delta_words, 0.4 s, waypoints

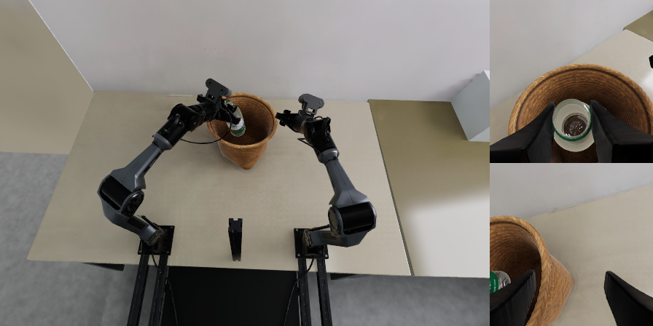R 188 756 578, -14 70 70, 94 32 -14, 66. L -36 688 585, 51 53 68, 80 0 -61, 33. Camera 1050, 2 89 47, 100 -2 0

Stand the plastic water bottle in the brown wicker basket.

R right 0 close 1 L right 40 down 102 away 45 tipnear 10 tipleft 8 close 7
